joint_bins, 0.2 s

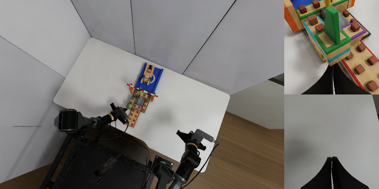R joints -14 56 -44 3 48 -6, 254 -352 241, 55 -6 -83, -12 -99 -1, 0. L joints -63 104 -21 -40 -40 11, 234 68 60, 66 -36 -66, -49 -87 -1, 0. Camera 153 -96 1151, 20 10 -97, 42 -91 0

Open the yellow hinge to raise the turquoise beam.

128 128 128 128 128 128 0 141 116 121 131 145 142 0
